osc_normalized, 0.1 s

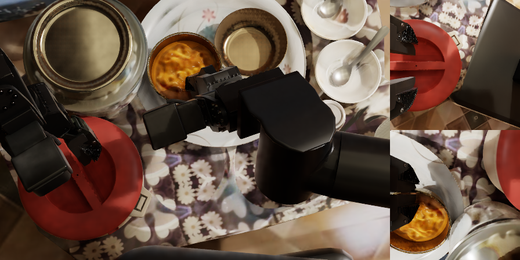R 403 -20 57, 31 23 -92, 92 17 35, 3. L 304 179 148, -31 -13 -94, -39 92 0, 35. Camera 154 23 951, 22 -3 -98, -16 -99 0

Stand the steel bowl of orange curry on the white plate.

[-0.004, 0.000, -0.009, 0.001, 0.010, 0.001, 0.45, 0.000, 0.000, 0.000, 0.000, 0.000, 0.000, 0.14]
